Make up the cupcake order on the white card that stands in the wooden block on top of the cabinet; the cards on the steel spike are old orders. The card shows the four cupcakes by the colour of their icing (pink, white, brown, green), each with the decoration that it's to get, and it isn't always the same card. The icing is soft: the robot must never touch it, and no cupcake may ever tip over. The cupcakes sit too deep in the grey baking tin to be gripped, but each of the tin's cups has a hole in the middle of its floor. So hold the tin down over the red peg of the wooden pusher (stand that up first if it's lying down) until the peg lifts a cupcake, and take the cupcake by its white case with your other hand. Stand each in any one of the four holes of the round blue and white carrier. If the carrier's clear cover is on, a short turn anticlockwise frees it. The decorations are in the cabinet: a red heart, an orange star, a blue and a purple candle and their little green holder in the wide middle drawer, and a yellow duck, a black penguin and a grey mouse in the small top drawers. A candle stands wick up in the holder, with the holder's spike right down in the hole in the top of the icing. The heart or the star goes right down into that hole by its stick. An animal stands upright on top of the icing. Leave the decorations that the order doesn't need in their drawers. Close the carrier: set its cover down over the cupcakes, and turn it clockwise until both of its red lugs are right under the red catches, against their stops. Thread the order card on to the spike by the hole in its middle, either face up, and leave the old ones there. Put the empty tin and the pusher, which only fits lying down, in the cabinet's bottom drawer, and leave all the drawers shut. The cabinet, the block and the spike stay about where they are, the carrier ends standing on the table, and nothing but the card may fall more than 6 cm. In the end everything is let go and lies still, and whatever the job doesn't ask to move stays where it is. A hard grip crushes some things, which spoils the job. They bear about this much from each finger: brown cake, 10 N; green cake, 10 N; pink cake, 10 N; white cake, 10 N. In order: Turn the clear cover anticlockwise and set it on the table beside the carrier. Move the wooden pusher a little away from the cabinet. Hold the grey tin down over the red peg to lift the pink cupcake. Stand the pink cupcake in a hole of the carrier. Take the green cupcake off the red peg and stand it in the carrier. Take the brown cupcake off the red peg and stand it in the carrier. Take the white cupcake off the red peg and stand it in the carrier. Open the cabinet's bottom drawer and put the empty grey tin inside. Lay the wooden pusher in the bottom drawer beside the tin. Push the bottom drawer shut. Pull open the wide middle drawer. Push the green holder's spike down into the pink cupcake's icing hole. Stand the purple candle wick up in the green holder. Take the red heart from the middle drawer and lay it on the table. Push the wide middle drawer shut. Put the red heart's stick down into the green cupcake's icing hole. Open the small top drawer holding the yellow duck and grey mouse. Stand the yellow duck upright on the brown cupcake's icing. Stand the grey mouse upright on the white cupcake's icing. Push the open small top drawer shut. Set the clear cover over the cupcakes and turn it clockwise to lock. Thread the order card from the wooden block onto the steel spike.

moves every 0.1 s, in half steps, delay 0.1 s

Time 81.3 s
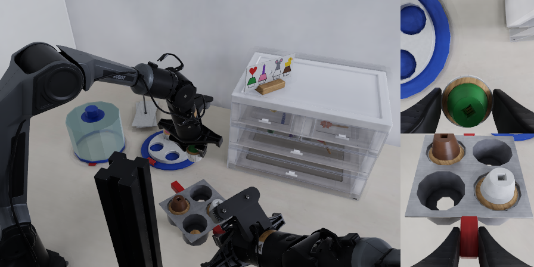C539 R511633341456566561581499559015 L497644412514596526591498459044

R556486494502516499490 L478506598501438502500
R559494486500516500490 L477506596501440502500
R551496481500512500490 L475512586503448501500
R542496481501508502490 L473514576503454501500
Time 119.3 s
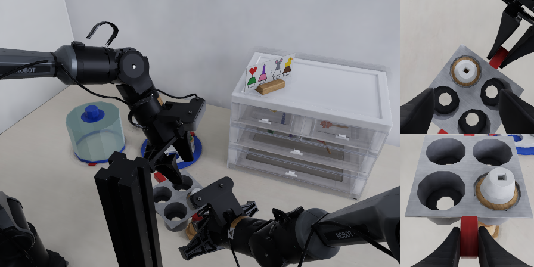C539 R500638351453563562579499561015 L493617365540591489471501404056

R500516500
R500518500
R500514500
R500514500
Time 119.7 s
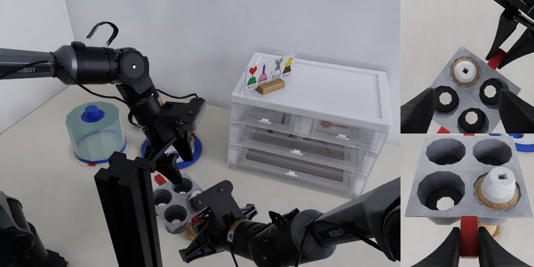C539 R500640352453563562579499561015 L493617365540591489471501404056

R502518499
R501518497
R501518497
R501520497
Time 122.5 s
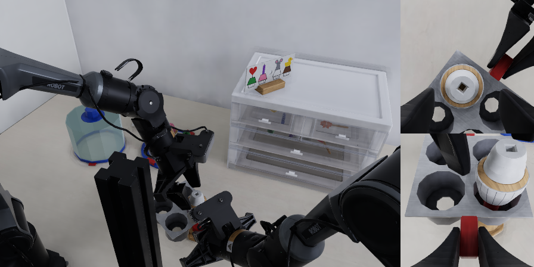C539 R500647352453563562579499561015 L496634363538592487471499404056

L515514505
L515514505
L515514505
L512508504
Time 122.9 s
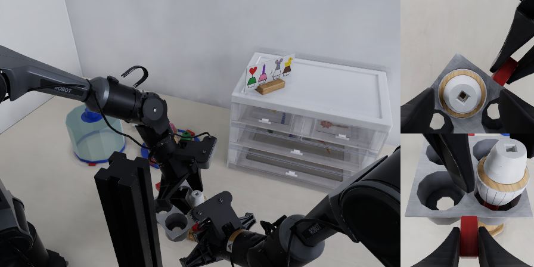C539 R500647352453563562579499561015 L498637363538592488471499404056

L510508504
L510508504
L509506505
L509502505
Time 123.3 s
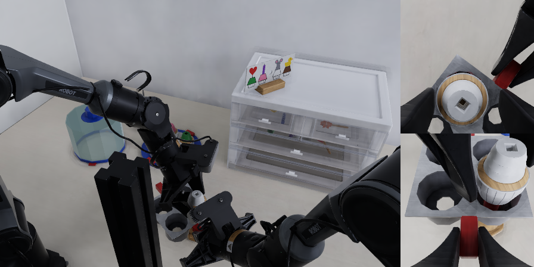C539 R500647352453563562579499561015 L498639363538592488471499404056

L507498506
L507498506
L507498506
L507498506
L506498504
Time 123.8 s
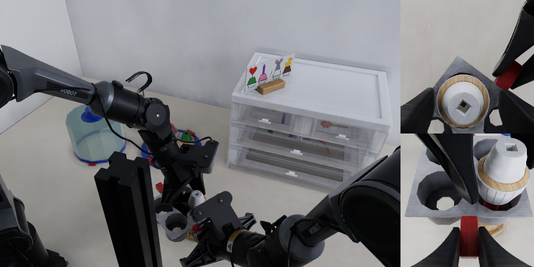C539 R500647352453563562579499561015 L499639363538592488471500404056

L503498503
hold
hold
hold
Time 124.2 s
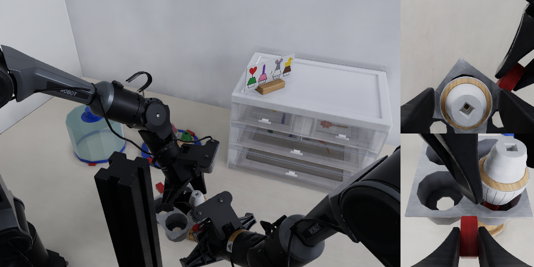C539 R500647352453563562579499561015 L499639363539591489471501404056

L501498502500500500495
L501500502500500500495
L500500500500500500495
L500498500500500500495
hold
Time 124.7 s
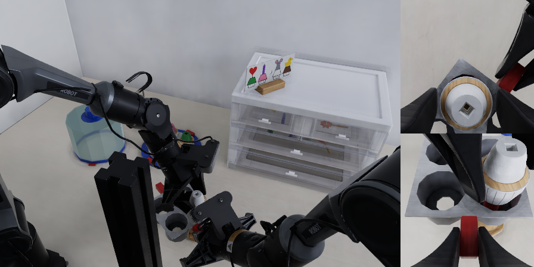C539 R500647352453563562579499561015 L499639363539591489471501404050

hold
hold
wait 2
L501500502500500500495
L500500500500500500495
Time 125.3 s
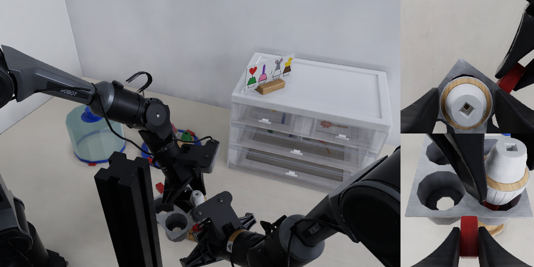C539 R500647352453563562579499561015 L499639363539591489471501404047

L500500500500500500495
hold
hold
hold
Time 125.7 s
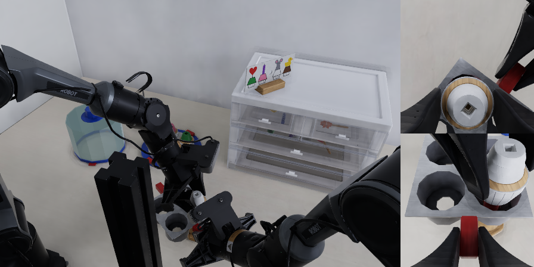C539 R500647352453563562579499561015 L499639363539591489471501404044

L500500500500500500509
hold
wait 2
L500480504500496500500
L499460509500492500500
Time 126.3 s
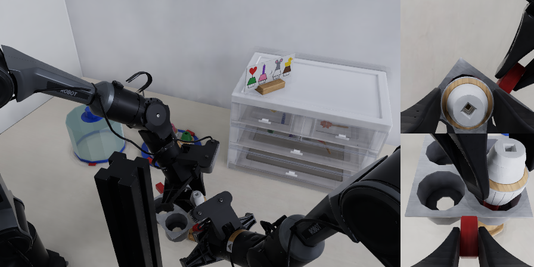C539 R500647352453563562579499561015 L499639363539591489471501404044

L498454522499480498500
L496458532499470498500
L494474548500456500500
L492484560500446500500
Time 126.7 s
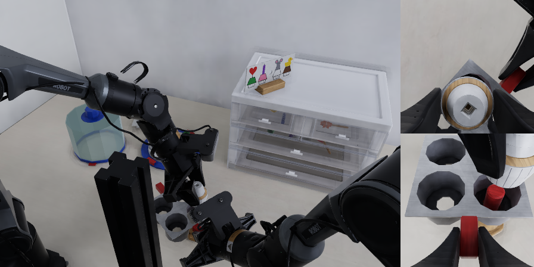C539 R500647352453563562579499561015 L499634366540591492481500402044

L492488566501440497500
L497486571502438495500
L496488575504438494500
L496490575505438496500
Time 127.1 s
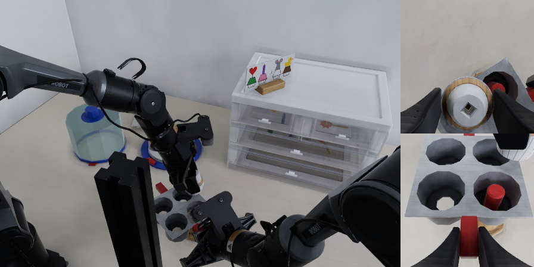C539 R500647352453563562579499561015 L497634375539592504513499401044

L493496577505438496500
L490504575505438496500
R499488503 L486510577503438497500
R498476505 L484514578502440495500
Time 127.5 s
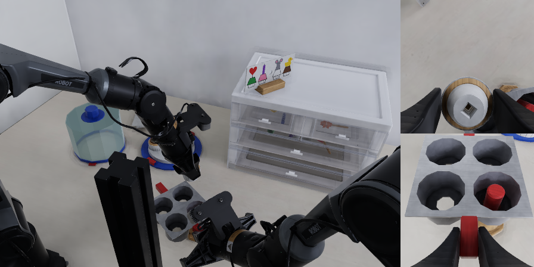C539 R500647352453563562579499561015 L495635385535592518545500411044

R496458506 L483516579504440494500
R493444509 L482516577504440494500
R493434509 L483514579505440496500
R495430509 L481514579505440496500
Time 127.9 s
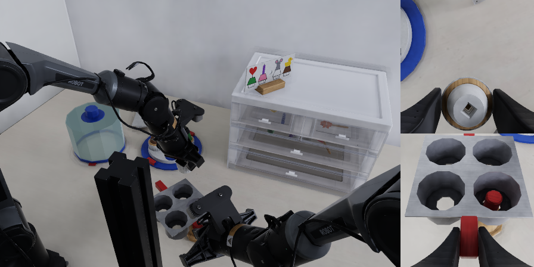C539 R500643351454565561579499561015 L492639396526592528572500431044

R497432508 L480514577505440496500
R497436508 L479516576503440497500
R499448507 L477516575503440497500
R499458507 L473518572501440497500
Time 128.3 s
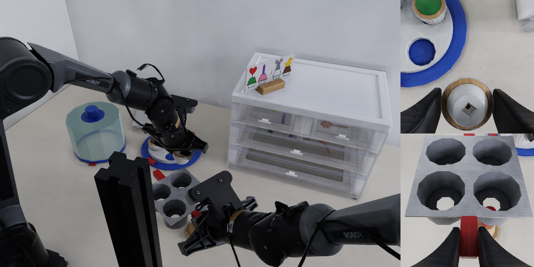C539 R500635351454565561579499561015 L489642408516592536591500459044

R499468507 L471518570502440499500
R497476508503502503490 L470518569502440499500
R497478510504502505490 L471522562502448499500
R497480510506502504490 L471524555502456499500
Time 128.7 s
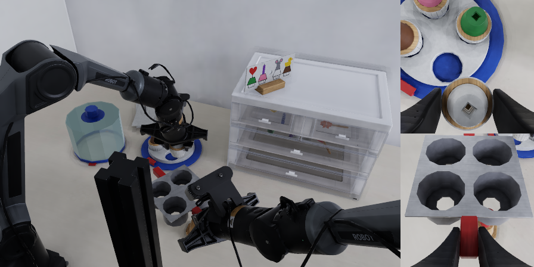C539 R500633351454565560579499561015 L485646418504592540600499491044

R495478509506502504490 L474528543503470501500
R495478509506502504490 L479530533501482502500
R495482509504502505490 L483526522503492501500
R496488506 L487522516
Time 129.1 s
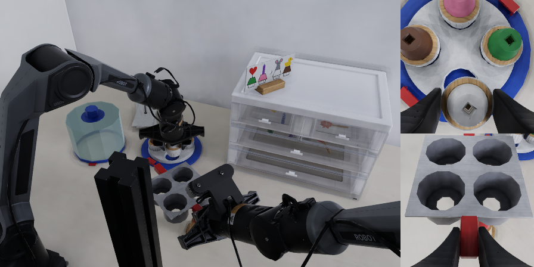C539 R500631352454564562580499560015 L482652424497592539600500507044

R497494503 L493512514
R498496501 L495510509
L494508507
L495504504
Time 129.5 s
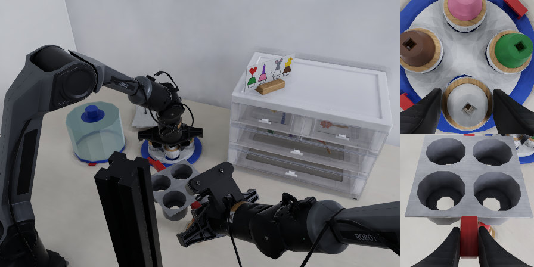C539 R500630352454563562580500560015 L481654425497591540600500508044

L495502504
L495502504
L495502504
L496502502
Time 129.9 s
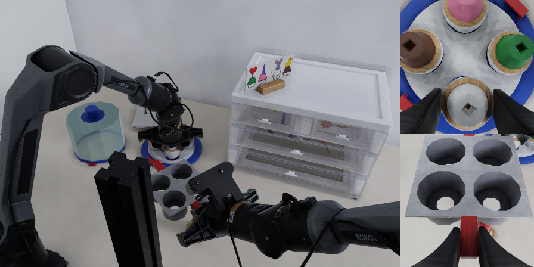C539 R500630352454563562580500560015 L481654425497591541600500508044

hold
hold
hold
hold
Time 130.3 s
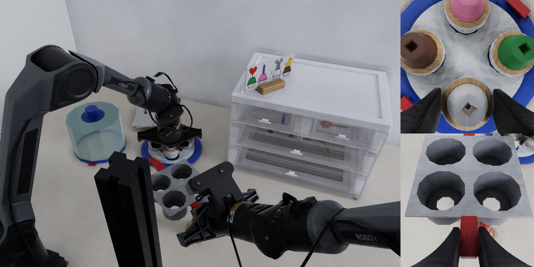C539 R500630352454563562580500560015 L480655426497591541600500508044

L500502500
L501506502
L500510500
L500512500498498501500
L500514500
L500514500
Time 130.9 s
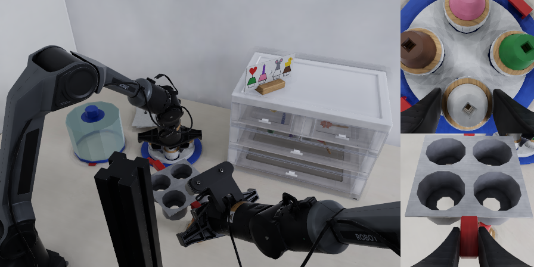C539 R500630352454563562580500560015 L480656426497591541600500508044

L501510502
L501506502
hold
hold
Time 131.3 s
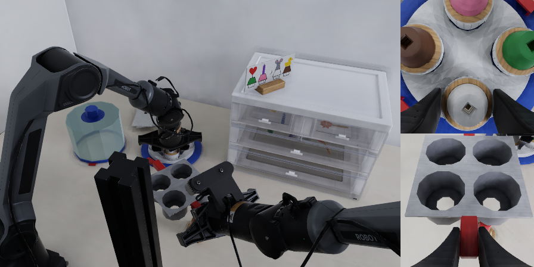C539 R500630352454563562580500560015 L480658426496591540600500509044

hold
hold
L500502500500500500514
L500500500500500500513
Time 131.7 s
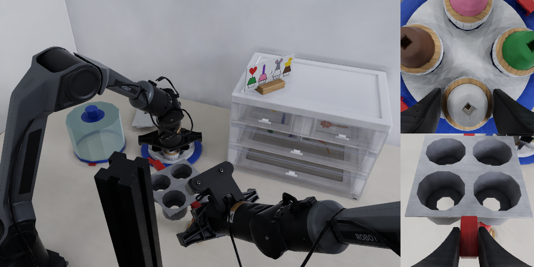C539 R500630352454563562580500560015 L480658426496591540600500509046

L500500500500500500506
hold
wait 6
R532466509499508498490
R563430515497518499490
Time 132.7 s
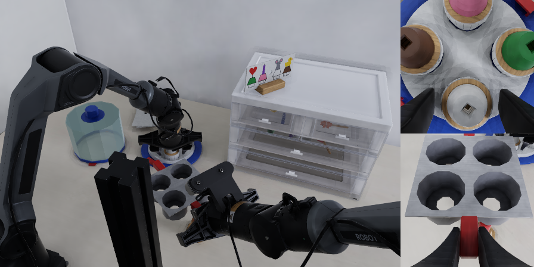C539 R500629352454563562580500560015 L480658426497591541600500509056

R586406521497524499490
R597402521497528499490
R596408523495530498490
R596410528494530496490
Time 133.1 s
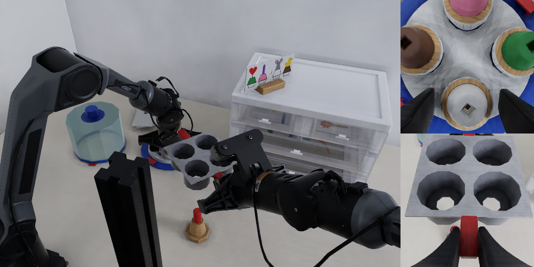C539 R512613357461561569587500549015 L480658426497591541600500509056

R592412540494530496490 L502474495
R589412548495530498490 L504446488
R584414556495530498490 L518426475502502499500
R580416562493530499490 L531418466504506500500
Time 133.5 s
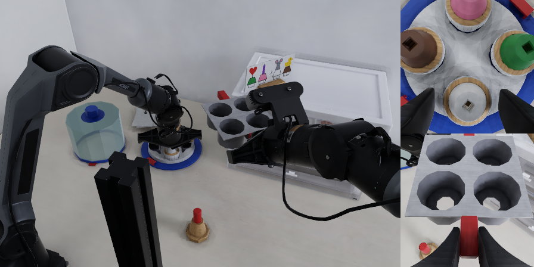C539 R527595365474560576594499533015 L480654425497591541600499510056

R573430561491528499490 L561424449508512499500
R569440558491526499490 L580430437512516497500
R552462543491520499490 L599442431516518498500
R539478532491514499490 L608452432518516497500
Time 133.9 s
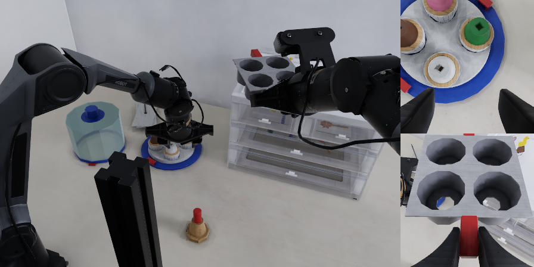C539 R538579376485559579598500519015 L490644417500590544600499502056

R524500516491508499490 L618466439520518496500
R514512507491504499490 L621482448518518497500
R507518501491502499490 L624502455519518499500
R507518501491502499490 L627512461519518499500
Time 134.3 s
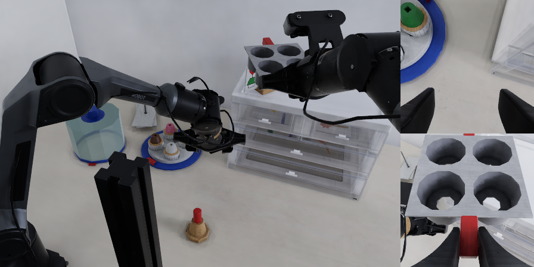C539 R541576378488560579599500515015 L510640407508585553599497490056

R505516502493502499490 L629516462519518499495
R505514502493502499490 L630514464521518498495
R504512500 L630512464521518498500
R504508500 L630512464521518498500
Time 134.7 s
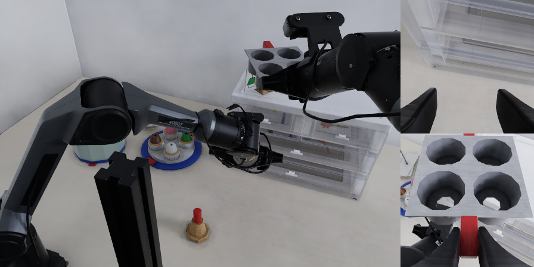C539 R541577379489562578599500514015 L532644401516579559598497478052

R503504501 L618510467519516499500
L606508469517516499500
L576502475513512501500
L555498482511510500500
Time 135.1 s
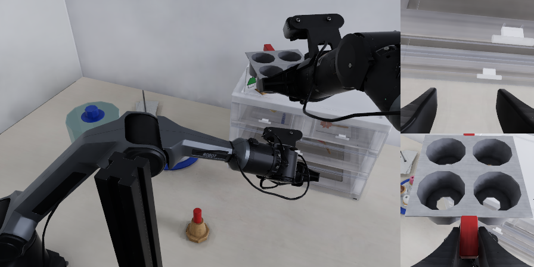C539 R542578379489563577599500514015 L552649395523573564595497469052

L529494490507504501500
L511490495
L504488498
L501488497
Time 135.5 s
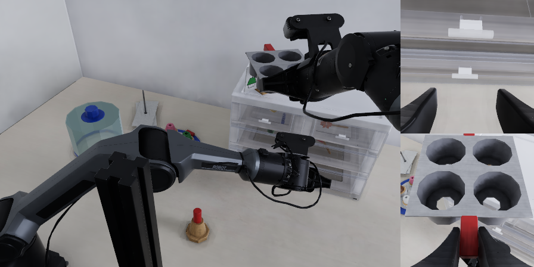C539 R542578379489563577599500514015 L557650394525571566594498466052

L501488497
L500490496
L500490496
L503492497
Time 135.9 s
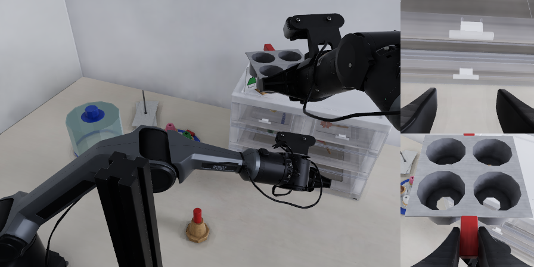C539 R542578379490563577599500514015 L556649394524571566594499466052

L502494499
L500496500
L500498500
hold
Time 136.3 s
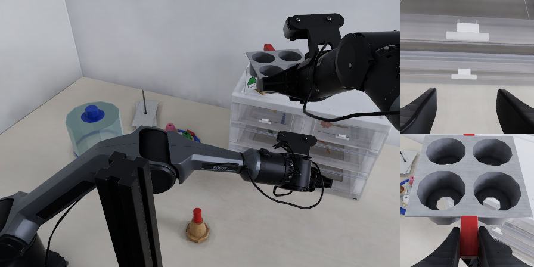C539 R542578379490563577599500514015 L557648394525571566594499466052

L503512512500500500495
L507522521500500500495
L508528525
L507532527500502500495
L504528526500500500495
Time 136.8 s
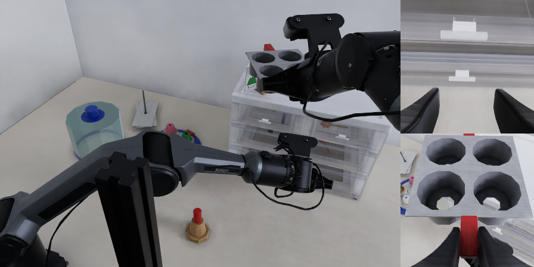C539 R542578379490563577599500514015 L558651395524570567594500466046

L507522523
L510518520
L509516518
L507516517
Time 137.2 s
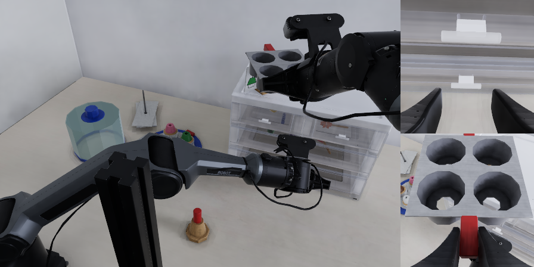C539 R542578379490563577599500514015 L558654398524570567594501466043

L507518517
L508514514
L506510510
L505508507
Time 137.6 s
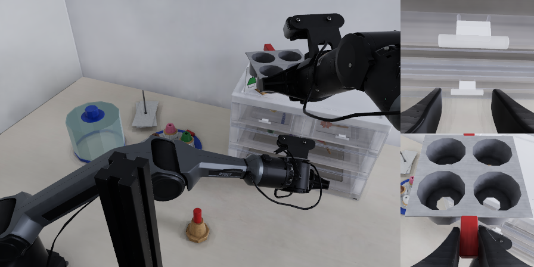C539 R542578379490563577599500514015 L558655400523570567594501466043

L504506505
L505506502
L506506504
L503506503
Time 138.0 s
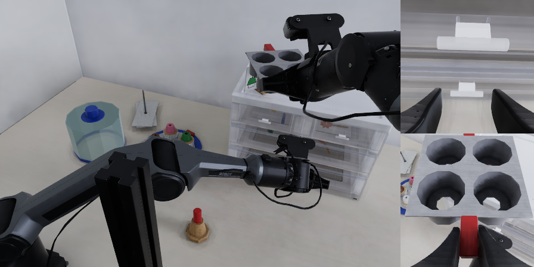C539 R542578379490563577599500514015 L559656400524570567594501466043

L501504502
hold
hold
hold
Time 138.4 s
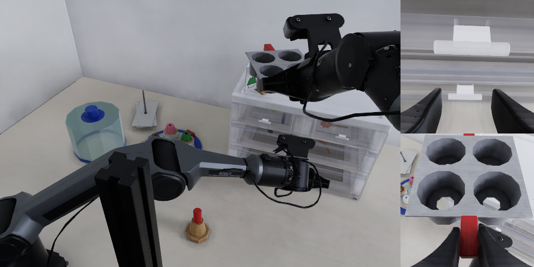C539 R542578379490563577599500514015 L559656400525570567594500466043

hold
L499502498500500500477
L499502498500500500477
L498500501500500500488
L500500500500502500492
